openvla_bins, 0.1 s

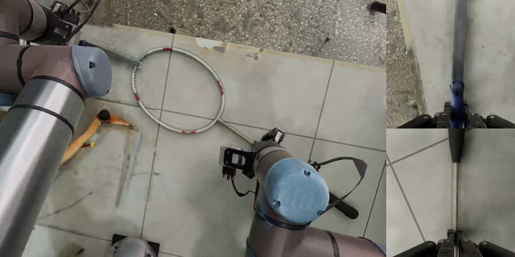R 164 48 622, 8 -13 99, -57 81 15, 7. L -318 -231 625, -4 -16 99, -32 94 14, 19. Camera 642, -9 12 -99

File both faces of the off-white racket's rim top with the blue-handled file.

128 128 128 128 128 128 0 133 130 127 129 127 128 1
